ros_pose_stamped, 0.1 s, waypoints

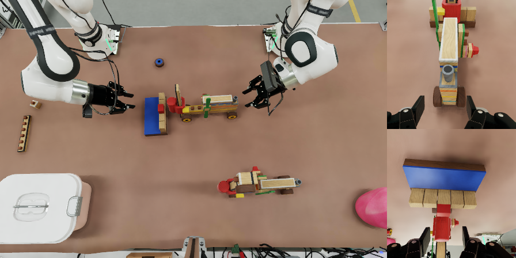R 421 -250 183, -17 73 -66, -98 -21 2, 51. L 391 245 136, 6 -69 -72, -100 -8 -2, 64. Camera 830 28 933, -35 -2 -94, 0 100 -2
right_pose: {position: {x: 0.4209, y: -0.2499, z: 0.1830}, orientation: {x: -0.706, y: 0.577, z: 0.324, w: 0.252}}
right_gripper: {position: 0.0510}
left_pose: {position: {x: 0.3912, y: 0.2453, z: 0.1360}, orientation: {x: 0.679, y: -0.632, z: 0.279, w: 0.249}}
left_gripper: {position: 0.0639}

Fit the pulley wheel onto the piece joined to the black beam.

right_pose: {position: {x: 0.4113, y: -0.3008, z: 0.1826}, orientation: {x: -0.711, y: 0.578, z: 0.321, w: 0.240}}
right_gripper: {position: 0.0512}
left_pose: {position: {x: 0.3856, y: 0.2674, z: 0.1634}, orientation: {x: 0.674, y: -0.632, z: 0.282, w: 0.260}}
left_gripper: {position: 0.0632}
